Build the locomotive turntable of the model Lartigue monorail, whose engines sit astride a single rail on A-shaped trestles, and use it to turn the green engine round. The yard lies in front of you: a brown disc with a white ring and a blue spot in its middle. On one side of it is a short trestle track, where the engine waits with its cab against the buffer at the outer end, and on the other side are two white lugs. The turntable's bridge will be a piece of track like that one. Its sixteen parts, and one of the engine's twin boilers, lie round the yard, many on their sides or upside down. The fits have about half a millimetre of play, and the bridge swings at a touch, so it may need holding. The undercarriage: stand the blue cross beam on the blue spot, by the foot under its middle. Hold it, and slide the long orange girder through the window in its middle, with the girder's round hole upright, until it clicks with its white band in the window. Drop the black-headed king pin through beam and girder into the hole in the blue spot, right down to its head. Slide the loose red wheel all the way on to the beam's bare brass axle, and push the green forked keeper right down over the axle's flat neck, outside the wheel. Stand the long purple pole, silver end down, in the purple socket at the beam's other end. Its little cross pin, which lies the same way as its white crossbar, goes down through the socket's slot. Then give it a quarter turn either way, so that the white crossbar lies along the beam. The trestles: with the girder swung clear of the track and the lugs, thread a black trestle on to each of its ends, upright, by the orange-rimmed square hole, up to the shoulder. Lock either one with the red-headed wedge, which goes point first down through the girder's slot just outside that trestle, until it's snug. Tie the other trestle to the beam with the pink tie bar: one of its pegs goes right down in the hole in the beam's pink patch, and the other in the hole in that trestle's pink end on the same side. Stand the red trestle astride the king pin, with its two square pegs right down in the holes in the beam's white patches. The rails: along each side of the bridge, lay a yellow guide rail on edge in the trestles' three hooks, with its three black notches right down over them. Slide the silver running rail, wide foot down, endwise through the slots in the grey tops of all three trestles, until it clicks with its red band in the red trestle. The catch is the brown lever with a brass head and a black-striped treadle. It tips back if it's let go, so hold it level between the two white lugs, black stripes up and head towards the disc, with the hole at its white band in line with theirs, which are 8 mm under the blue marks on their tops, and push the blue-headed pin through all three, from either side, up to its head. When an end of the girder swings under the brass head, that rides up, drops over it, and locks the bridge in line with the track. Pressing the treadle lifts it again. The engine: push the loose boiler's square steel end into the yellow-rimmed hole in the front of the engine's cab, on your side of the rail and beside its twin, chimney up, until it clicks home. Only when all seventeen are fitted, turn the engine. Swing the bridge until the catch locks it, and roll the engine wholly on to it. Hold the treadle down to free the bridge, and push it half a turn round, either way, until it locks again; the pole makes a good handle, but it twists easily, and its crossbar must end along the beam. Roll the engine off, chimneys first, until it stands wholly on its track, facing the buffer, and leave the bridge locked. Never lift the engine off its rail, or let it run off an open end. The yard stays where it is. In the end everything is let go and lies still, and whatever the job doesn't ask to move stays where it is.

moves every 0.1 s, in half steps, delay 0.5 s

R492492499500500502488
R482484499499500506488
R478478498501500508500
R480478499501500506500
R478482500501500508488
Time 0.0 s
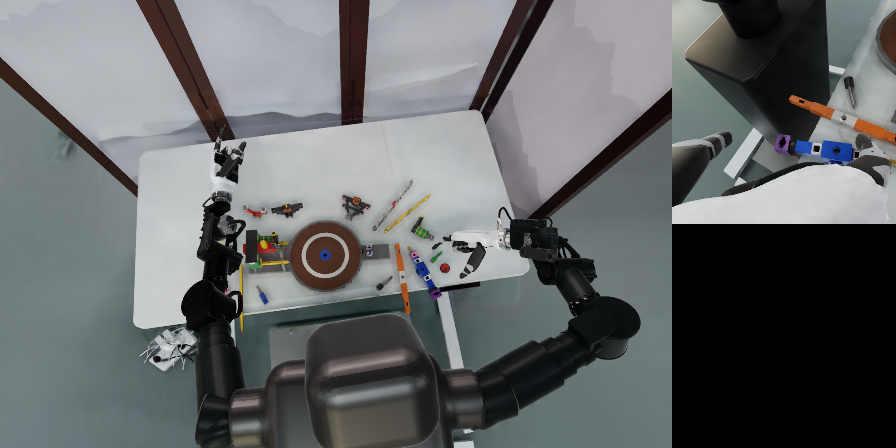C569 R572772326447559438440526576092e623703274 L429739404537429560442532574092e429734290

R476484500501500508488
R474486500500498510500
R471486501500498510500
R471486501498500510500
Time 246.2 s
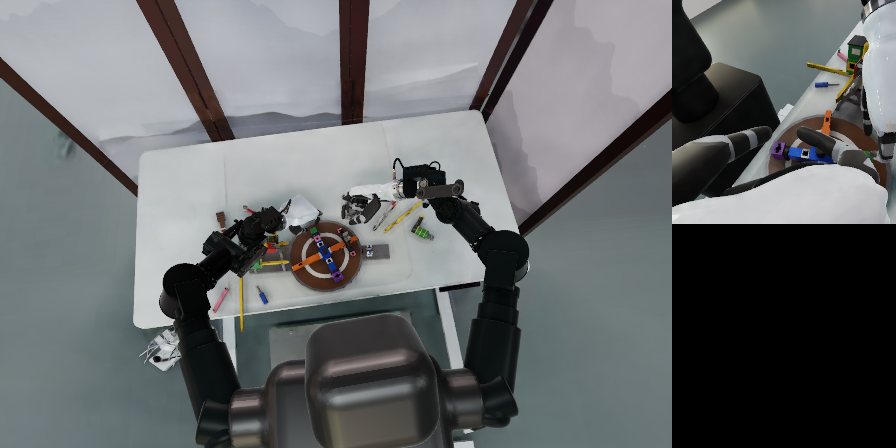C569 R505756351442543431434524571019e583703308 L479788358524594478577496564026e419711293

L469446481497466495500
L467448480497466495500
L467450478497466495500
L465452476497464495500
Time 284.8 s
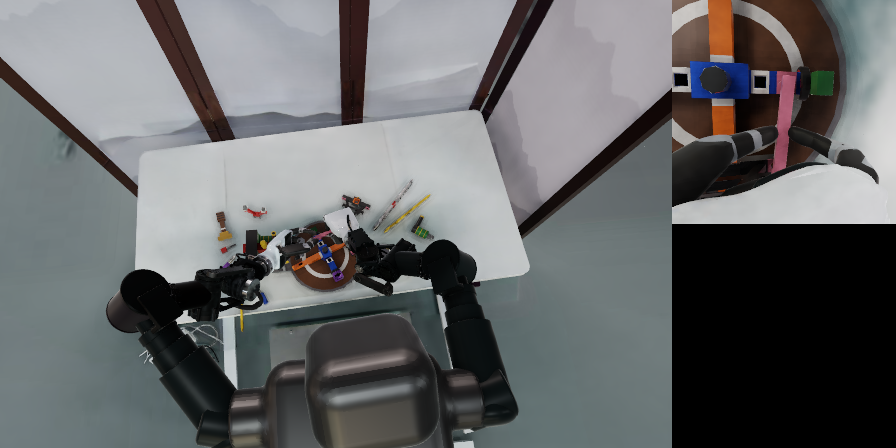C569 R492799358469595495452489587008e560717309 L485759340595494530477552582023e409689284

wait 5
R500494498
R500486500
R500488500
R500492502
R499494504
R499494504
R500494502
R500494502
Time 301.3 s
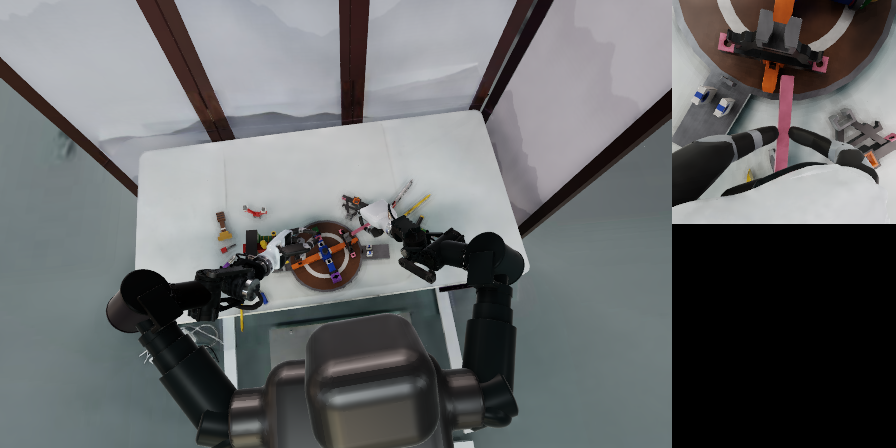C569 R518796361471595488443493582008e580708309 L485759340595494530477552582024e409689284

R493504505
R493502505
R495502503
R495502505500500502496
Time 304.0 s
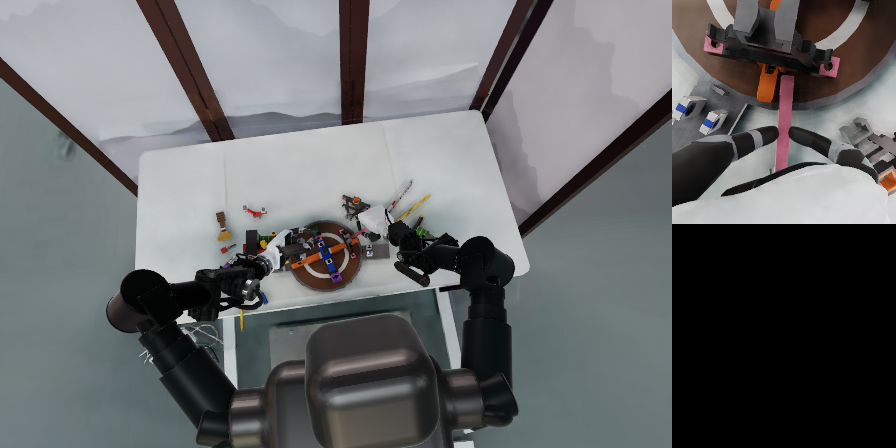C569 R517803360470594487444494583008e578714309 L485759340595494530477552582024e409689284

R498500489502506502496
R498502489502506500496
R497504491
R493504493
R491502492
R491502492
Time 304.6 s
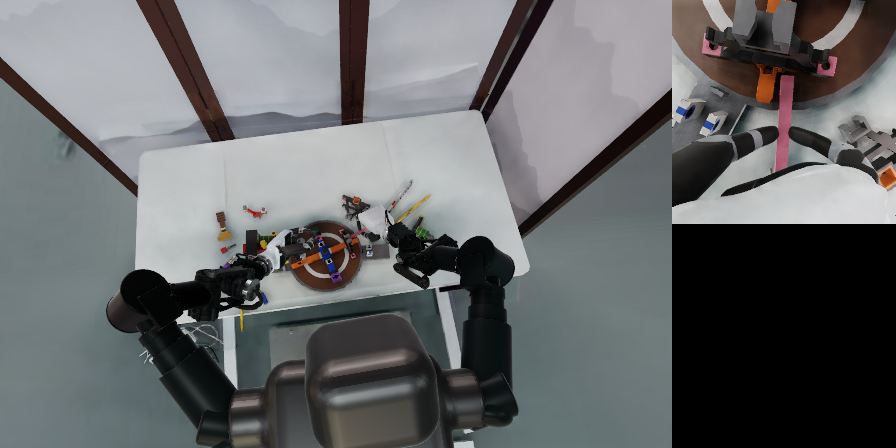C569 R517803360469594489447492584008e578714309 L485759340595494530477552582024e409689284

R491502494
R491502494
R493502495
R495500495
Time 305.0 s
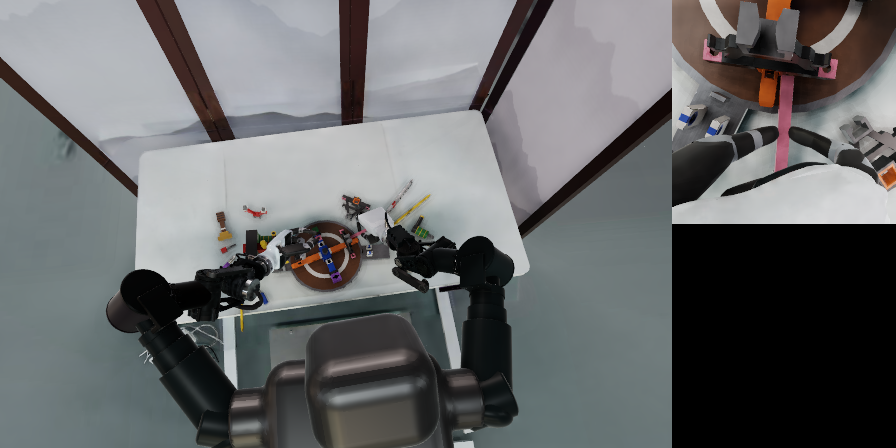C569 R516803359469595491449492585008e577714309 L485759340595494530477552582024e409689284

R497500495
R496502497
hold
R496502497
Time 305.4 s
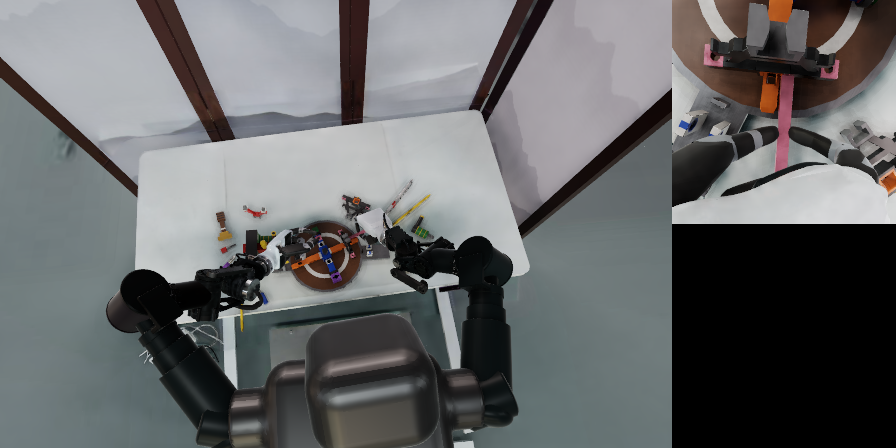C569 R515803358469595490449492585008e577714309 L485759340595494530477552582024e409689284

R498502498
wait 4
R502500502502498500496
R503498507504498501496
R504490515
R502482523502502498496
R502480523
R501478520502504500496
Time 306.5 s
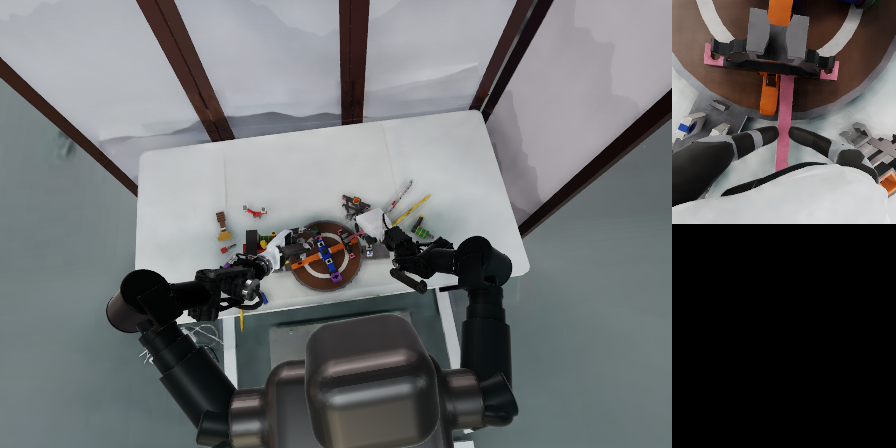C569 R515803358469595491448491585008e576714309 L485759340595494530477552582024e409689284

R497476520500506500496
R496472524502506498496
R494472523
R493472521502504500496
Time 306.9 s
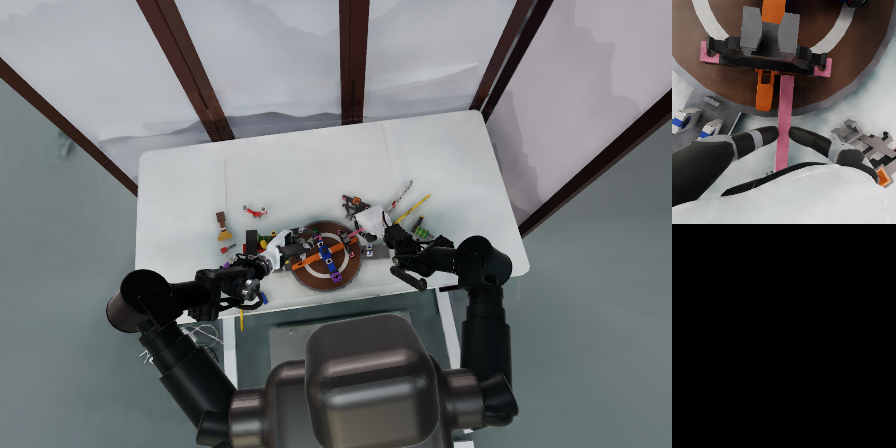C569 R515801360469595492448490585008e576713309 L485759340595494530477552582024e409689284

R498480514
R492482511
R486480510500504498496
R482474511
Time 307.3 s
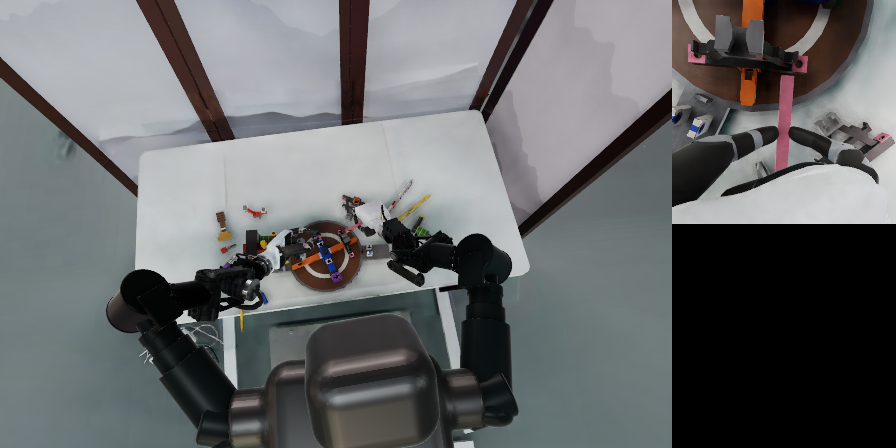C569 R514797363469595493451490586008e575711309 L485759340595494530477552582024e409689284

R480474511500502500496
R482474511502504500496
R482474511
R487482508
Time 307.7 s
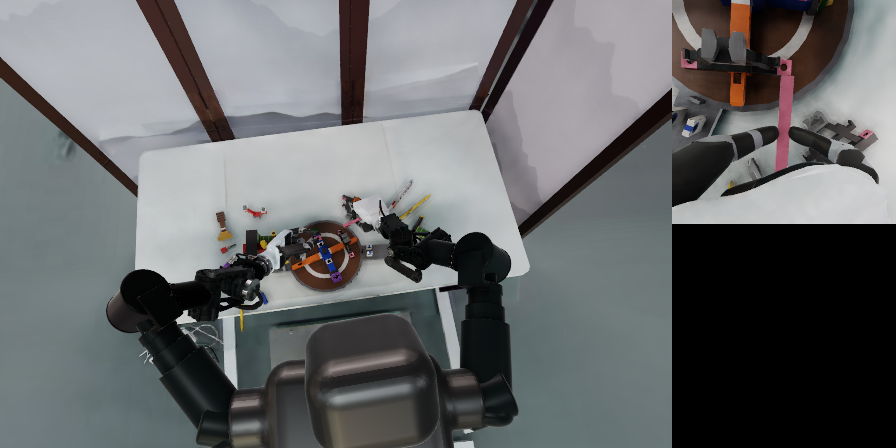C569 R512794366469595494452490587008e574709310 L485759340595494530477552582024e409689284

R485486504500502500496
R482486501
R474484498500502498496
R474486498502504498496
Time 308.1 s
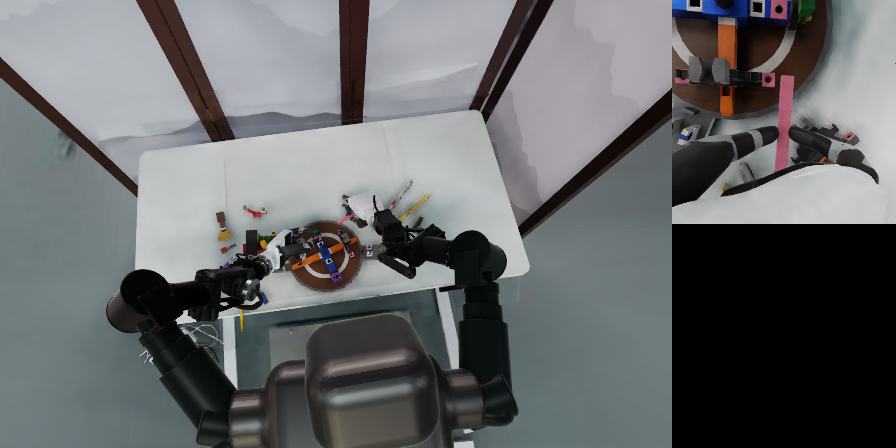C569 R508789367469595494455490588008e571707310 L485759340595494530477552582024e409689284

R472484499
R472484497
R475490494500502500496
R475498490
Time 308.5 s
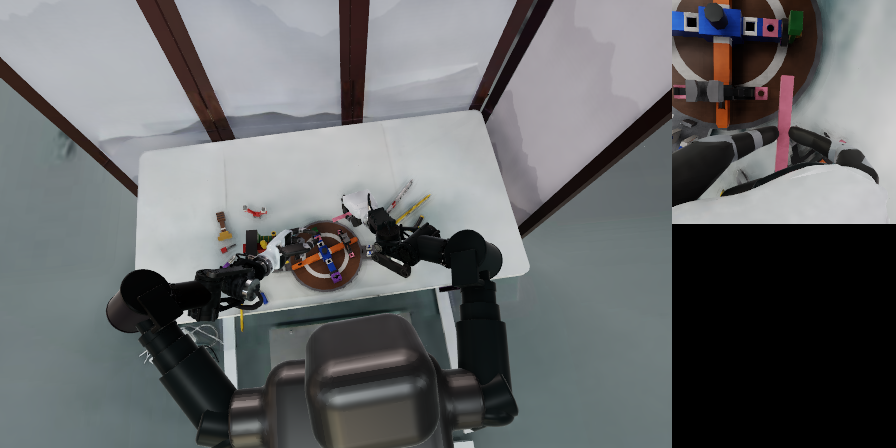C569 R504787367468595494456490589008e569706310 L485759340595494530477552582024e409689284

R476500488
R476500488502502500496
R476500488
R481500491
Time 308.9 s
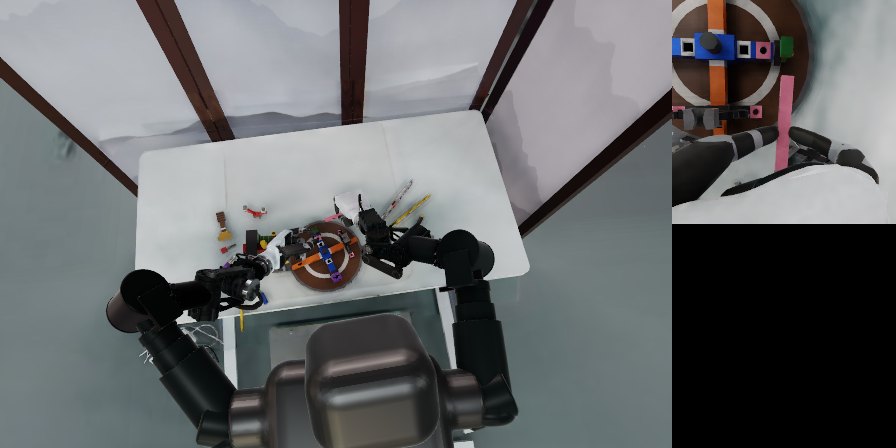C569 R499785366469595495457490590008e565706310 L485759340595494530477552582024e409689284

R489506492500502500496
R495512493e482496499
R496516489e480498499
R489508492
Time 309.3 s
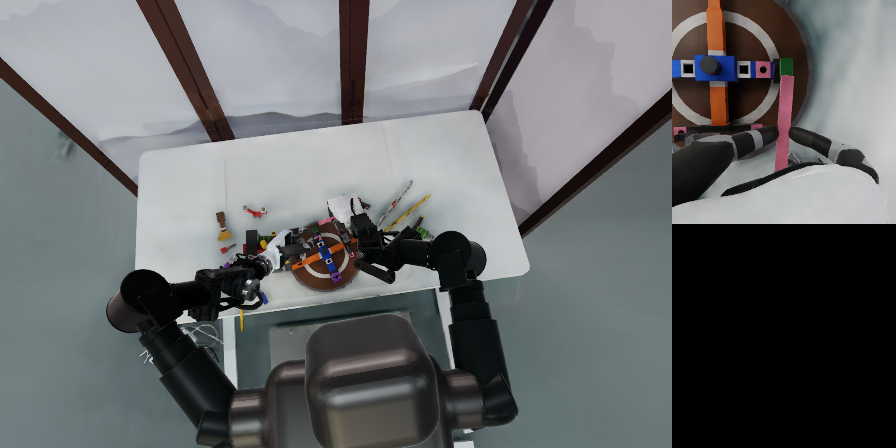C569 R494785363468595496458490590008e561706310 L485759340595494530477552582024e409689284

R493510493
R499510496
R502510498
R504512499
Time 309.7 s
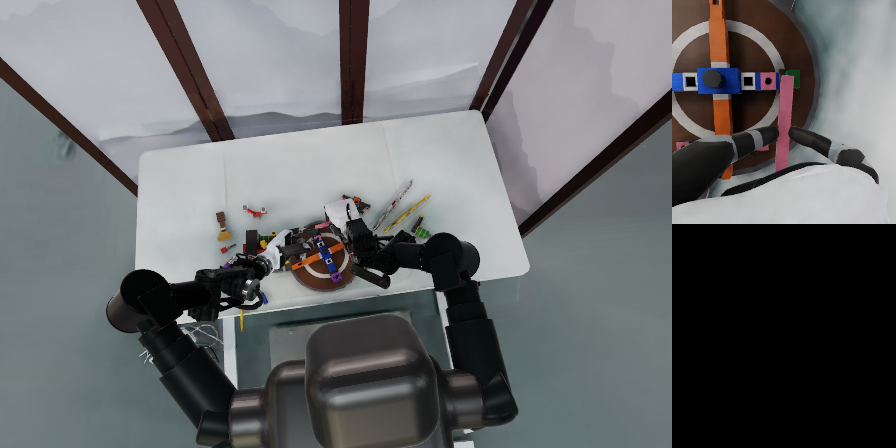C569 R492788361468595496460490591008e558707310 L485759340595494530477552582024e409689284

R506512499500502498496
R506512499
R504510499
R504508499
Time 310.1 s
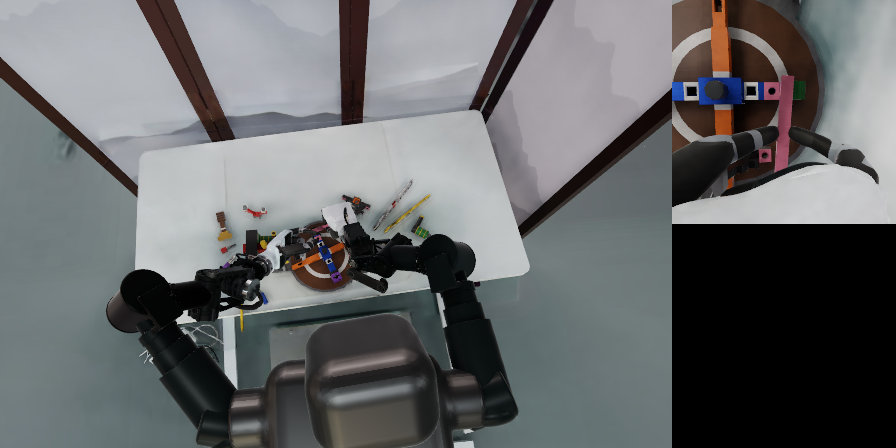C569 R490790359468595496459490591008e556708310 L485759340595494530477552582025e409689284

R504508501
R506508501
R504506501
R504504501
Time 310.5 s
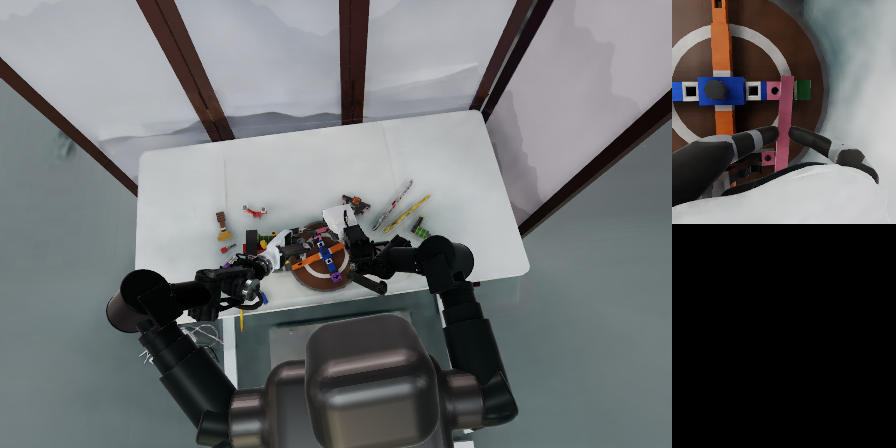C569 R491792358468595496459490591008e556709310 L485759340595494530477552582025e409689284

R504506501
R506508501500502500496
R506508501
R506508501
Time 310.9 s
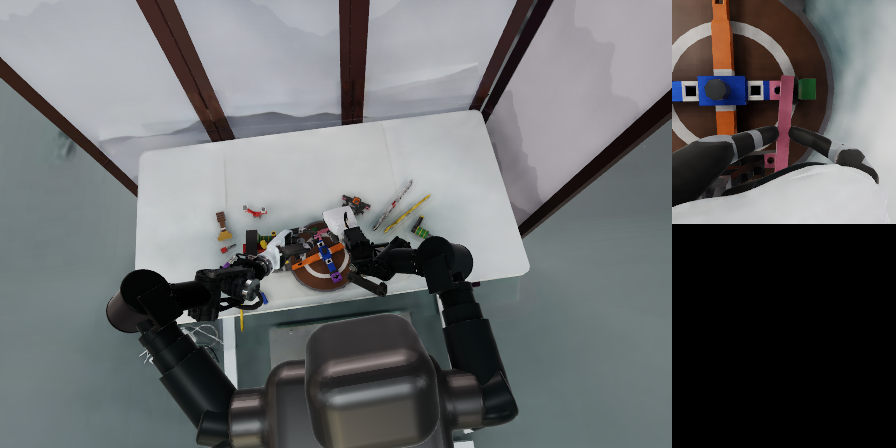C569 R491794358469595496459490591008e556710309 L485759340595494530477552582025e409689284

R504508501
R504508501
R504506503
R504502503
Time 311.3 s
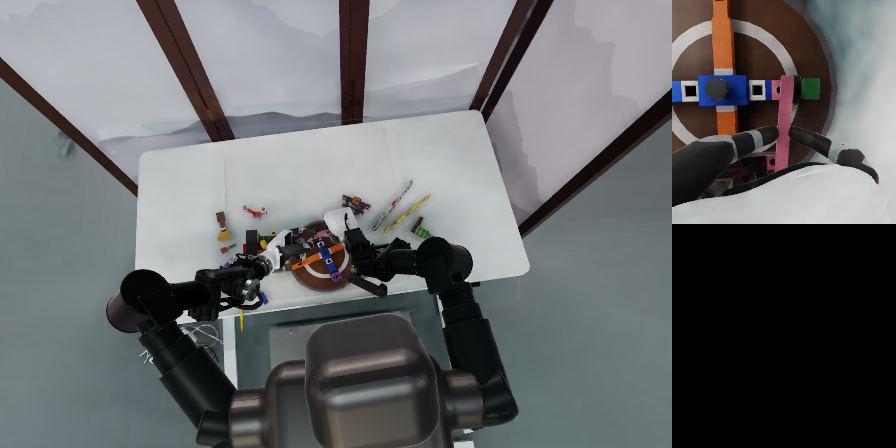C569 R491795357468595496460490591008e556711309 L485759340595494530477552582025e409689284

hold
hold
hold
hold
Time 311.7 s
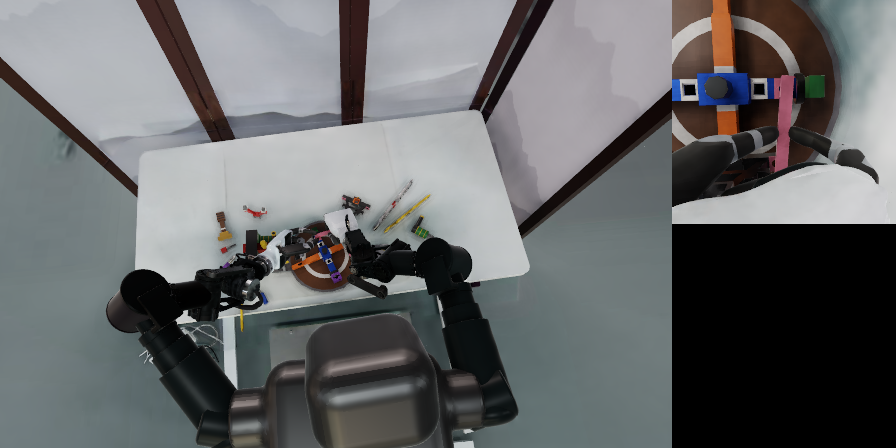C569 R492796357468595496460491591008e556712309 L485759340595494530477552582025e409689284

R502502502
R502504502
R502504498
R501506494
R501504496
R502506498
R500508498
R500508500
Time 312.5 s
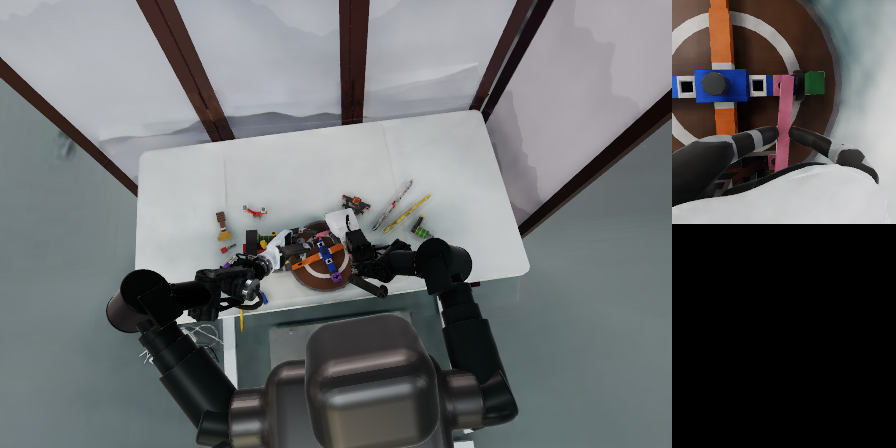C569 R492797358468595496460490591008e556713309 L485759340595494530477552582025e409689284

R498508500
R500510500
R498508500
R498504500
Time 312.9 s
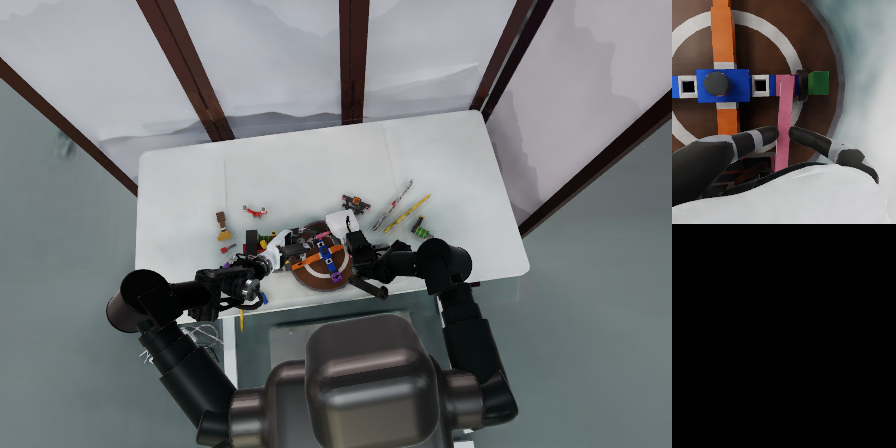C569 R492798357468595496460490591008e556713309 L485759340595494530477552582025e409689284

R498502498
hold
hold
R500506500
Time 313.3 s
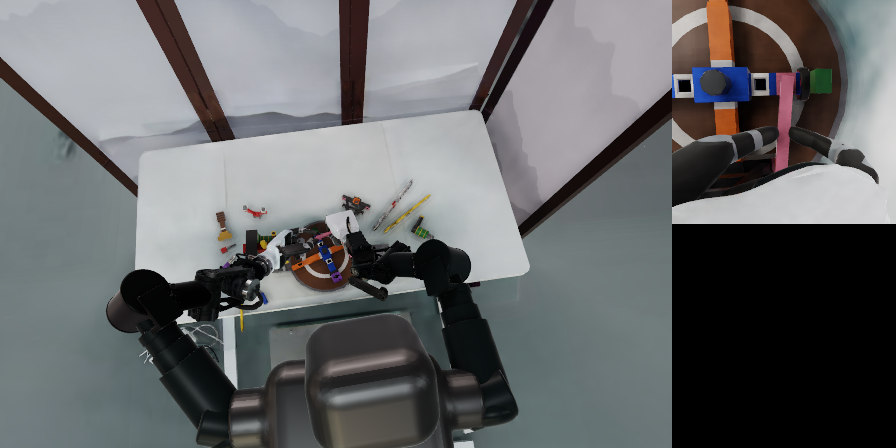C569 R493799357468595497460490591008e556714309 L485759340595494530477552582025e409689284

R500508500
R500506498
R503508496498498500496
R503510496
R503510496
R503508496
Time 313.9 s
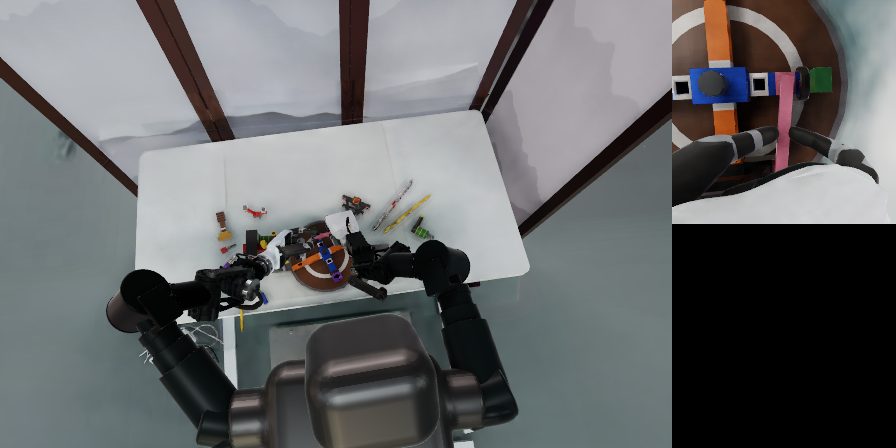C569 R492800357468595497460490591008e555715309 L485759340595494530477552582025e409689284

R503508494
R503508494
R503508494
R503508494
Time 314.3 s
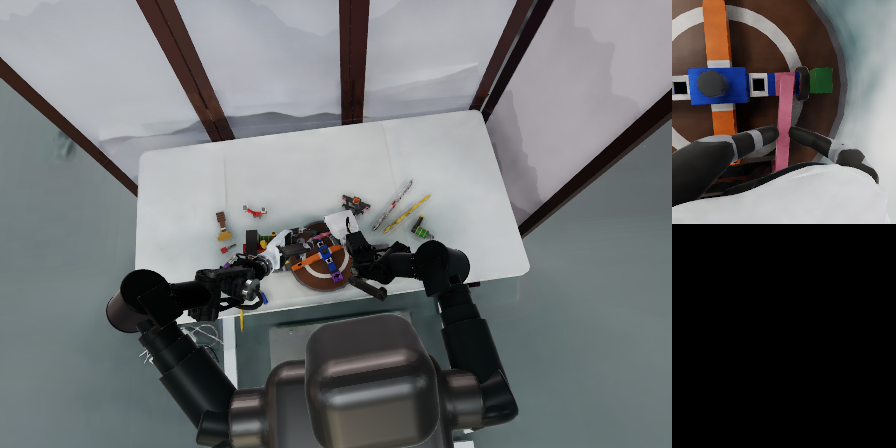C569 R492800358468595497459490591008e555715309 L485759340595494530477552582025e409689284

R503508494
R503508494
R503508494
R503508494
R503508494
R503508494
R503508494
R502504498500500500514
R500500500500500500509
R500498498500500500516
R501494496500500500516
R501496496500500500509
R502496502
R501496504
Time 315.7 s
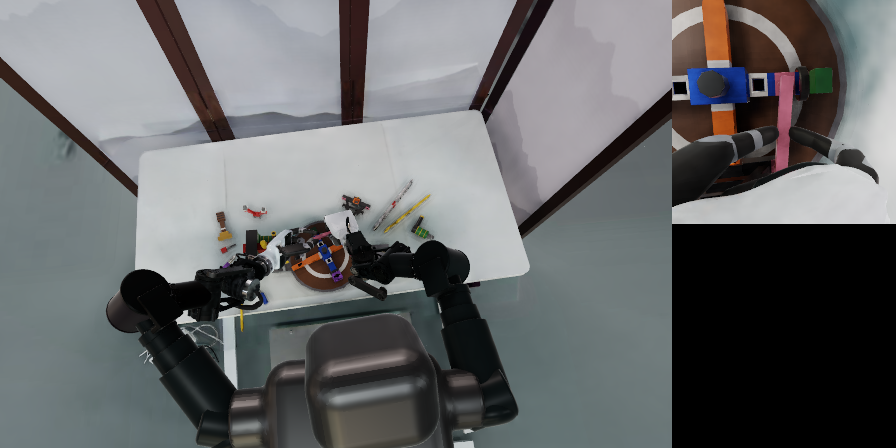C569 R492800358468595497459489591009e555715309 L485759340595494530477552582025e409689284

R501496504
R501496504
R502496502
hold
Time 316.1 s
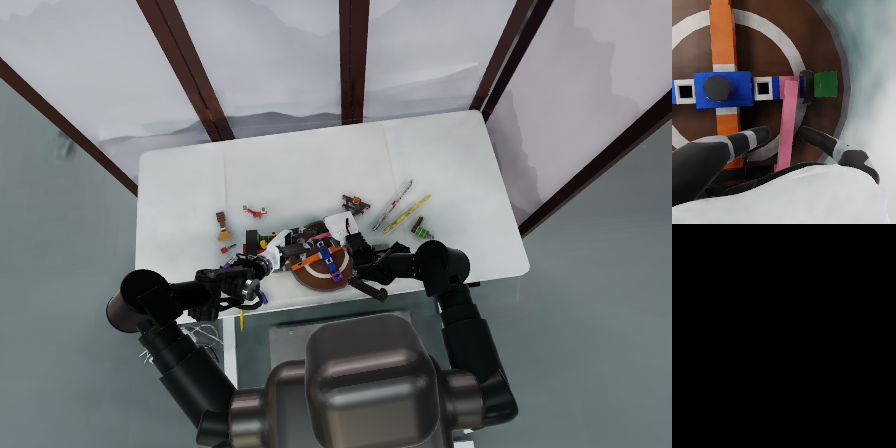C569 R492800356468595496459490591022e555715309 L485759340595494530477552582025e409689284

hold
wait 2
R500490502 L489496504500496500500
R500482502 L477492506
R500484502 L479494505500496500500
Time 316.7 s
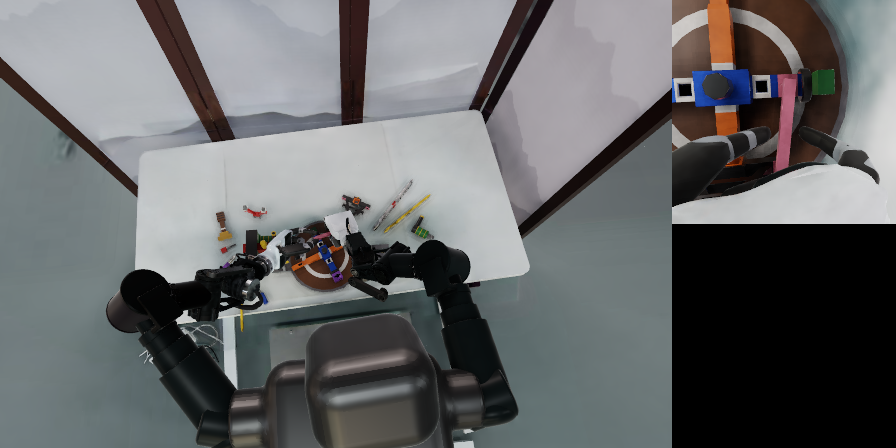C569 R492800357468595497459489591022e555715309 L485759340595494530477552582025e409689284

R500482502500500500488 L491496503
R500476502500500500488
R501470504
R501476504500498502500
R506478499501498504495
R511478492501496504495
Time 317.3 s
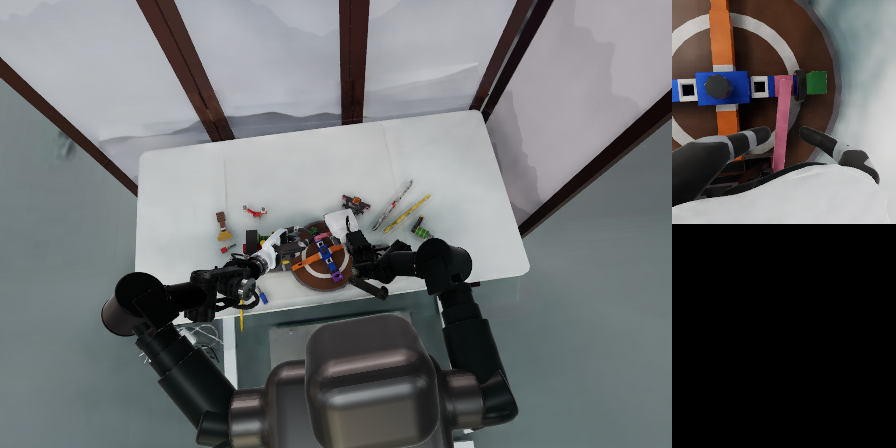C569 R492797357468595497459489591021e556712309 L482758341594494533475553581025e408688282

R514476490501496504500
R513474492501498506500
R512474490501496506500
R511474492503496505500
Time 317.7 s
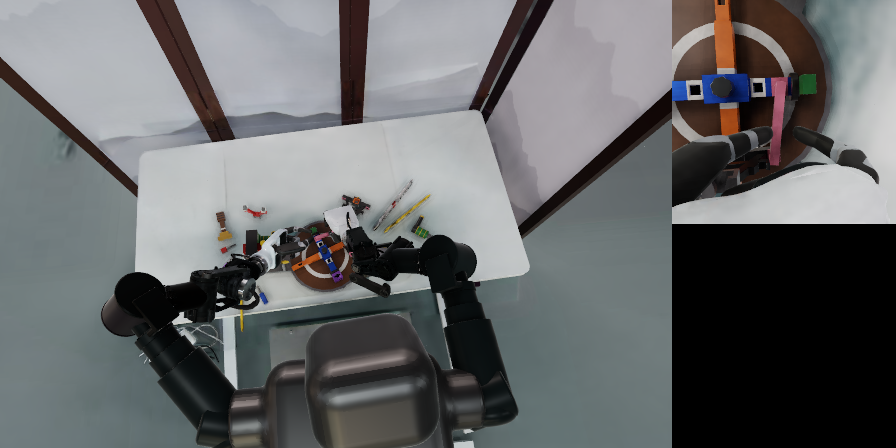C569 R492792358467594497459488590013e558709310 L482758341594494533475553581025e408688282

R516482488503498505500
R521490485501498504500
R523494481499496504500
R521490481501496506500
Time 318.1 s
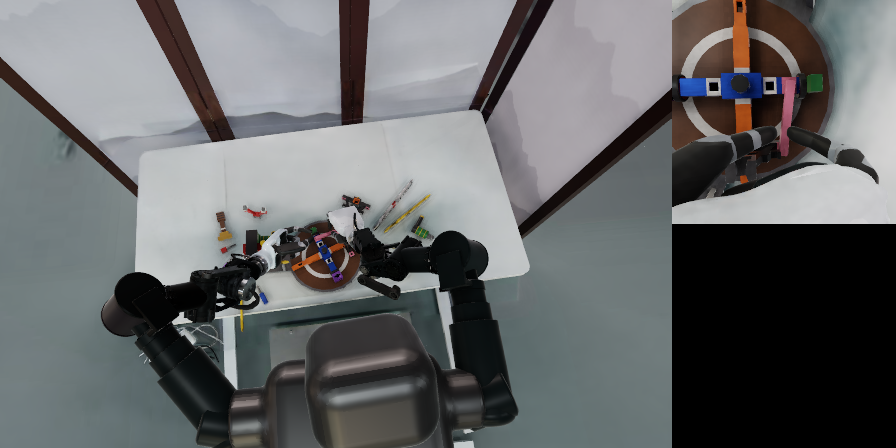C569 R494787355463593496457486589008e563705310 L482758341594494533475552581025e408688282

R521490481501496506500
R521492481501496504500
R521492481501498504500
R514494488
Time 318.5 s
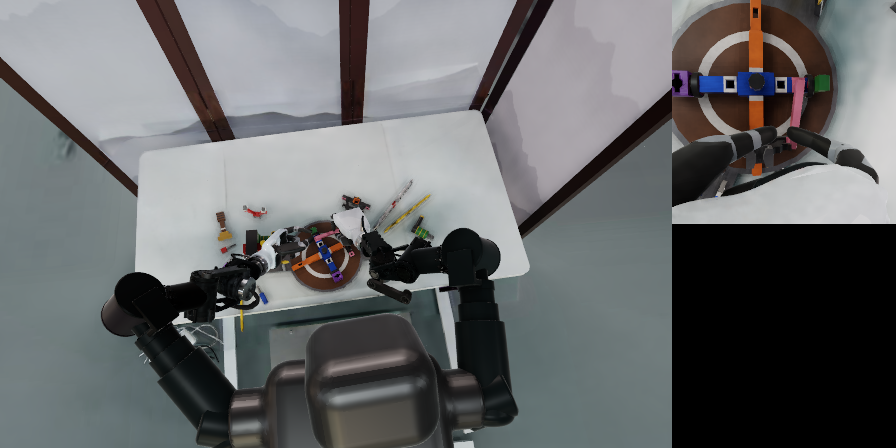C569 R497784352460592497456484588008e568702310 L482758341594494533475552581025e408688282

R516502488501498504500e531516495
R519506483503496507500e539524494
R530518479499498506500
R526516478499498504500
